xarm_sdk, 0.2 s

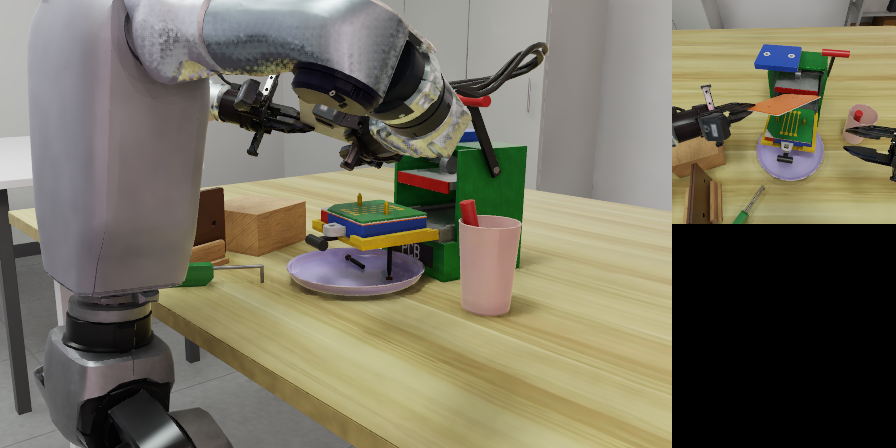R 234 -87 210, 35 91 -22, -56 1 -83, 27. L 303 100 217, 53 -83 -20, 53 14 84, 3. Camera -265 -676 291, 61 76 -22, 78 -62 0
right.set_servo_cartesian([233.7, -86.7, 209.7, -104.9, 30.7, -28.6])
right.set_gripper_position(277)
left.set_servo_cartesian([303.1, 99.7, 216.6, 103.2, 30.8, 39.2])
left.set_gripper_position(28)

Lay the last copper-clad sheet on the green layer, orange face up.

right.set_servo_cartesian([241.2, -90.1, 214.0, -104.6, 29.9, -29.6])
right.set_gripper_position(282)
left.set_servo_cartesian([294.6, 76.7, 210.4, 103.2, 30.3, 31.3])
left.set_gripper_position(4)
